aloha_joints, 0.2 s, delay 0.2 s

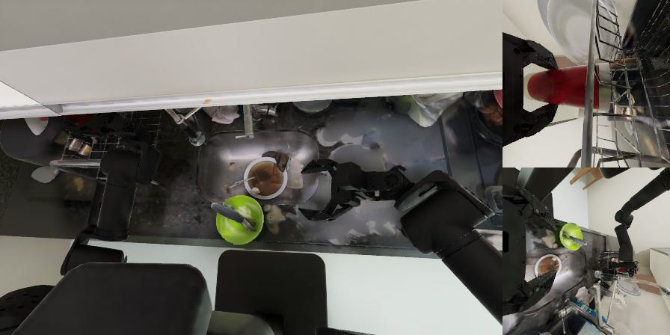R joints 14 -70 8 -122 -34 7 51, 316 -153 185, 7 85 -53, 100 -8 1, 94. L joints -19 23 -11 -97 -158 -16 -80, 538 503 315, 37 93 6, -93 38 0, 76. Camera 165 -166 876, 30 19 -94, 5 -98 -18
[-0.334, 0.399, -0.191, -1.697, -2.766, -0.271, -1.404, 0.80, 0.245, -1.222, 0.139, -2.122, -0.598, 0.119, 0.898, 0.99]

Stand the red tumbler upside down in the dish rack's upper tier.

[-0.334, 0.410, -0.218, -1.643, -2.766, -0.216, -1.407, 0.57, 0.245, -1.222, 0.139, -2.122, -0.598, 0.119, 0.898, 1.00]
